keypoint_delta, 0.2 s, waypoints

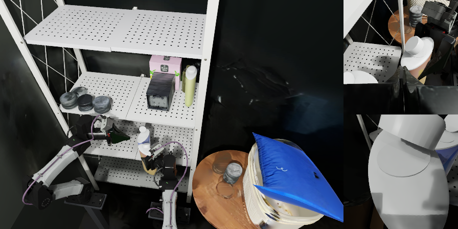R -128 1029 668, -71 4 70, 70 1 71, 48. L -211 900 688, 100 5 6, 6 8 -99, 0. Camera 1234, 0 73 68, 100 0 0

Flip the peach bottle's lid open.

R500499500531502531469502469 L498518488497509478501513478
